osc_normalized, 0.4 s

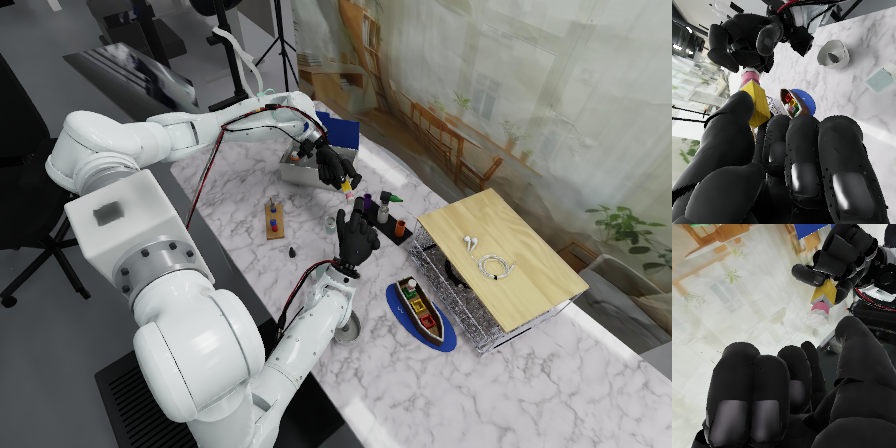R 414 -7 277, 29 94 19, -76 35 -54, 29, tips 0 -123 193, 17 -152 190, 11 -119 114, 15 -111 103, 21 -115 96. L 460 67 270, -35 -92 16, 31 -28 -91, 17, tips -22 142 198, -17 157 197, -11 118 119, -7 114 105, 2 117 92. Camera 42 -428 964, 37 47 -80, 79 -61 0

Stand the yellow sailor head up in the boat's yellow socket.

[0.013, 0.010, 0.003, -0.207, -0.294, 0.053, 0.26, 0.000, 0.000, 0.000, -0.002, -0.006, 0.004, 0.000, 0.000, 0.000, 0.000, 0.000, 0.000, 0.000, 0.000, 0.000, 0.003, -0.002, -0.025, -0.099, 0.125, -0.013, 1.00, 0.000, 0.000, 0.000, 0.000, 0.000, 0.000, 0.000, 0.000, 0.000, 0.000, 0.000, 0.000, 0.000, 0.000, 0.000]
